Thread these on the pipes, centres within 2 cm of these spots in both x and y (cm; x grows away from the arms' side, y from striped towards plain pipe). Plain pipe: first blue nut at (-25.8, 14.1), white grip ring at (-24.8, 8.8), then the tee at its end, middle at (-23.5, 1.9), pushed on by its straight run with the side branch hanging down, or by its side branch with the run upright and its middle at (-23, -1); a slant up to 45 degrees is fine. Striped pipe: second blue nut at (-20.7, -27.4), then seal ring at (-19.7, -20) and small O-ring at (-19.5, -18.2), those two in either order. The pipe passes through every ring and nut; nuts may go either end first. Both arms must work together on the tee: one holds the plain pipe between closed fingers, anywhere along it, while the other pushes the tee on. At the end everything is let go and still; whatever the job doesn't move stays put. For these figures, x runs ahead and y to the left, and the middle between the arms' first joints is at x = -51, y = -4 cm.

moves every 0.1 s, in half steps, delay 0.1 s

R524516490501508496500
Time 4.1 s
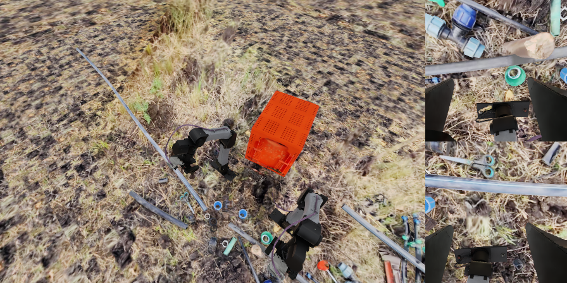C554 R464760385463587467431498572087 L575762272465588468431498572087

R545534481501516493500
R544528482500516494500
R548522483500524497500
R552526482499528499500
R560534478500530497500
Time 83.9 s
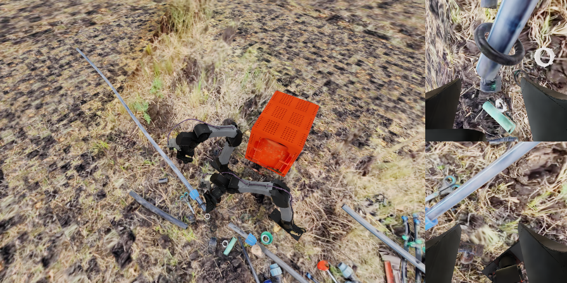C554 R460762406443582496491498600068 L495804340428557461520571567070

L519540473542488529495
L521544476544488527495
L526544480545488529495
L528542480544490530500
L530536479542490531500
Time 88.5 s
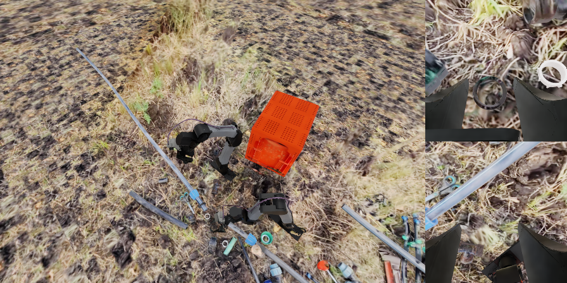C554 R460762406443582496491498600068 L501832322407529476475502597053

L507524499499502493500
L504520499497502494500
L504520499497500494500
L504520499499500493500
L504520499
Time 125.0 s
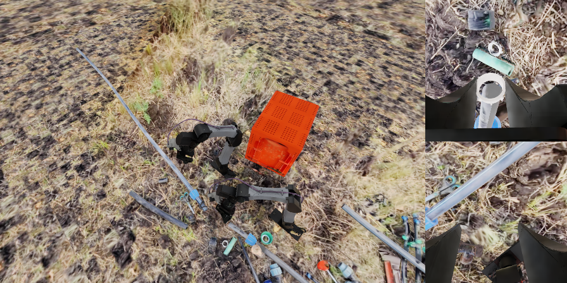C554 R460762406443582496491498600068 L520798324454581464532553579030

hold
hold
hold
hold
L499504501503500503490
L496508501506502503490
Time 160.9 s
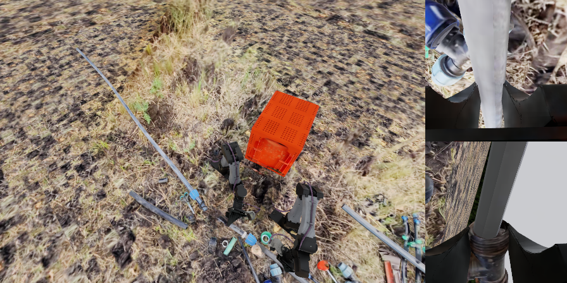C554 R525799318476512404528406481039 L598814268467593482553534578021

R496514507
R494514506
R496514507
R497514506
R496514507
R496514507
R496514507
R499514504504500499490
R503516500504500496490
R504516501500500492490
R507518501497500486490
R508518500495500480490
R511518497493498479490
R516518496490498476490
R518516493488498473490
R507508496487506476490
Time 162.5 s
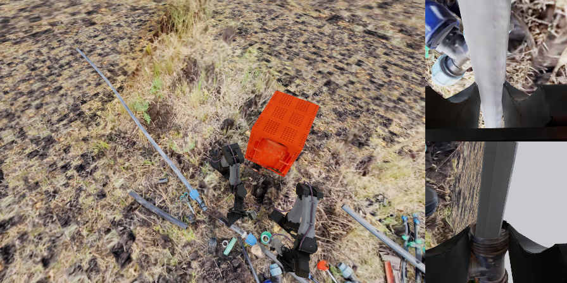C554 R527800317481508402516402489039 L598814268467593482553534578021

R506506494487508479490
R509506492492508483490
R509508492494510486490
R511508492496512490490
R513508490499512493490
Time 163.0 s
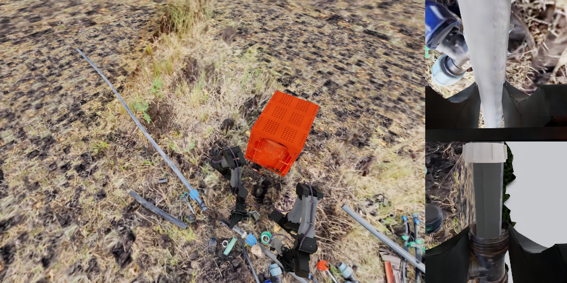C554 R531800314483504401507400494039 L598814268467593482553534578021

R516508487499512496490
R516508487500512497490
R513510490501514499490
R509508494501514499490
R504506496500514500490
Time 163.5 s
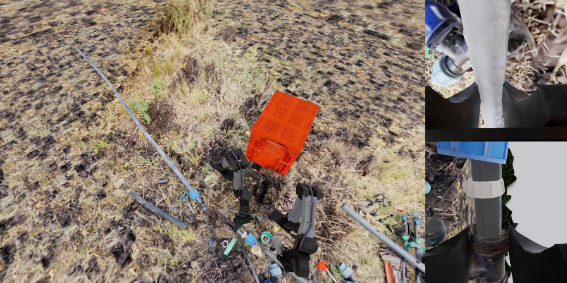C554 R536801310484504401506400495039 L598814268467593482553534578021

R503506497500514500490
R501506499500514500490
R500504497500514500490
R500500497499514499490
R497500500499512499490
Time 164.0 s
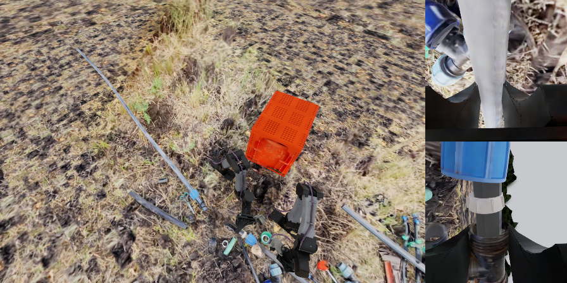C554 R539801308483504401506400495039 L598814268467593482553534578021

R493500501499512499490
R491500503499514499490
R491500503499514499490
R490500504499514499490
R489500506499514499490
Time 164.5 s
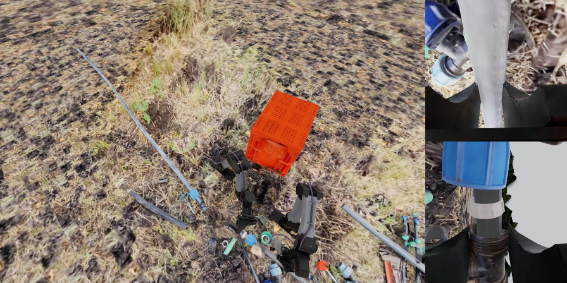C554 R540801308483504402506400495039 L598814268467593482553534578021

R489500506499512499490
R487500504500510500490
R487500504500508500490
R489500506500508500490
R489500506500508500490
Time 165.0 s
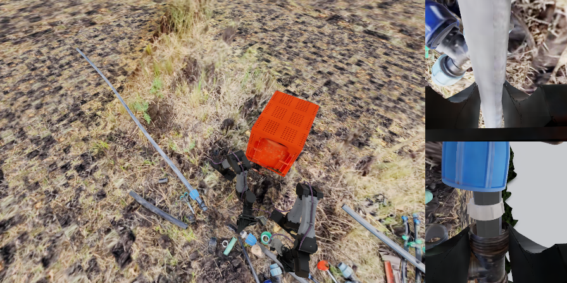C554 R540801308481504402506400495039 L598814268467593482553534578021

R490500504500506500490
R490500504
R490500504
R491500503500504500530 L500500500499500499540
R491500503500504500530 L500500500499500499540
R491500503500504500526 L500508506503498500537
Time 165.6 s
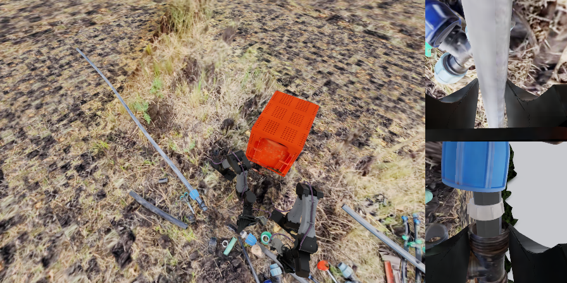C554 R541801309481504402506400495067 L598808265466591476555539573059

R483500500 L503542523517494500508
R483502500 L501548524518492499500
R489502500 L501544524518492499500
R489502500 L501534521514494500500
R490502498 L501520513508496500500
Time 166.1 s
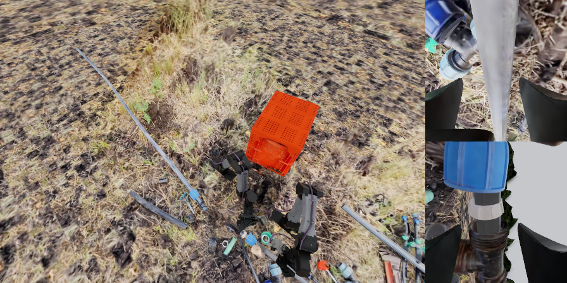C554 R540801309480503402506400495068 L598812267468593480554535577066

R496500516 L506494511
R504500533 L510472510
R511498557 L515444510
R514486571 L518414499491502503500
R511460582 L516384490484504504500
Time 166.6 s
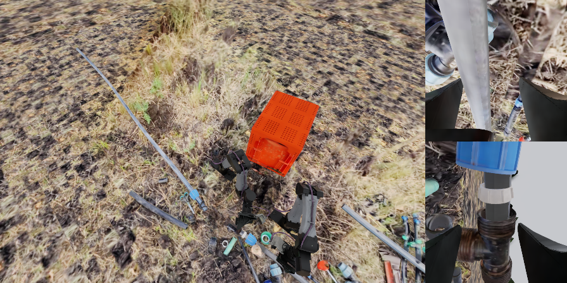C554 R540803315480505402507400493068 L601810272470594487552528581066

R499446588 L513372490483504506500
R487422586 L509360489484506507500
R478414583 L506356492484506507500
R484438555 L499398487486506506500
R495466530496500496500 L494446486489506506500
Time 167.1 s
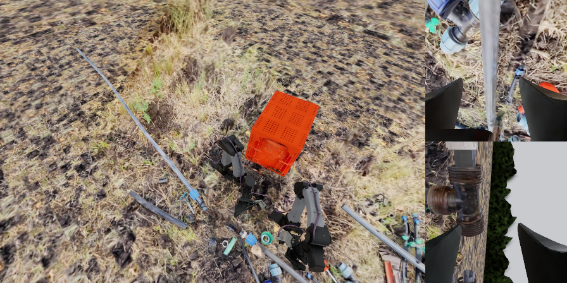C554 R537787331479502402505400497068 L604786272469593482552532579066

R504504510 L496478493494506503500
R507510507 L497480494496504504500
R507506507 L497480494494504503500
R507506507 L496478493493504504500
R504504507 L496484496494504503500
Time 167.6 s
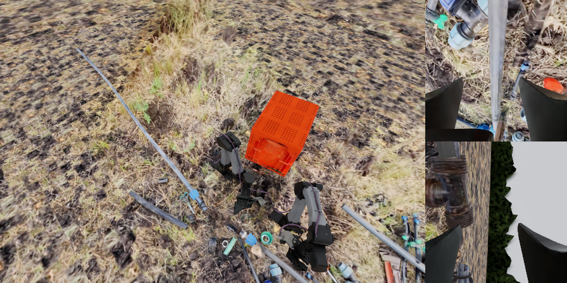C554 R537788332479503402505400495068 L604785271468593482552533578066

R503500506 L497490497
L499494499
hold
hold
hold
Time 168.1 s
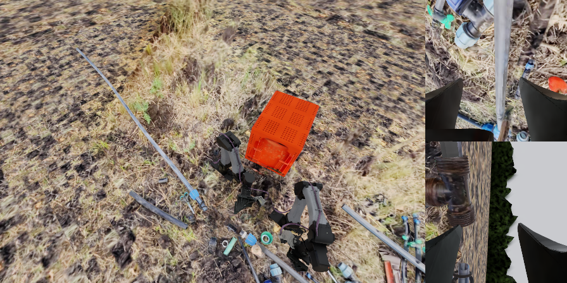C554 R537788332479504402505400495068 L604783271467593481553535577066

hold
hold
hold
hold
hold
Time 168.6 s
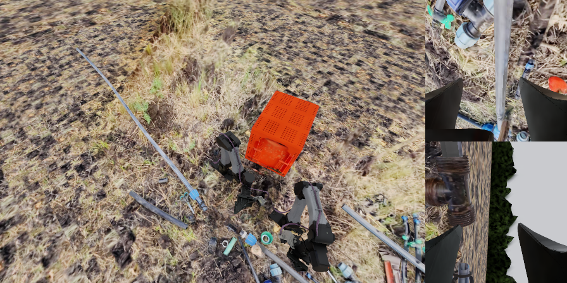C554 R537788332479504402505400495068 L604783271467593481553535577066

hold
hold
hold
hold
hold
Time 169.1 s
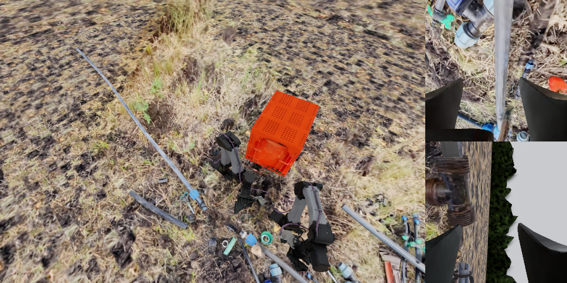C554 R537788332479504402505400495068 L604783271467593481553535577066

done
